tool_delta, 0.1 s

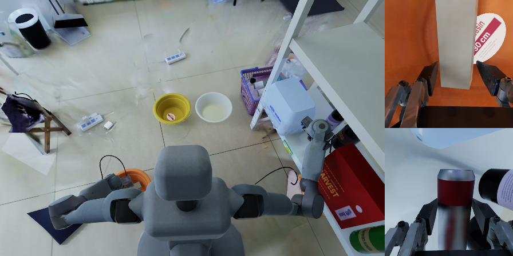R 710 1204 642, 42 85 33, 70 -53 48, 52. L -467 1592 424, 0 100 9, 44 8 -89, 59. Camera 1618, -1 86 50, 100 1 0

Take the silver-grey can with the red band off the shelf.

R500500500500500500458 L501501501499501500506
